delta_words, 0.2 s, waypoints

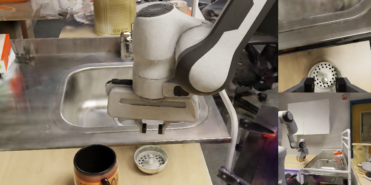R 30 503 624, 0 100 -1, 99 0 -11, 28. Camera 751, 0 54 84, 100 0 0

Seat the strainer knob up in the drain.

R left 4 down 11 near 25 cw 3 open 1
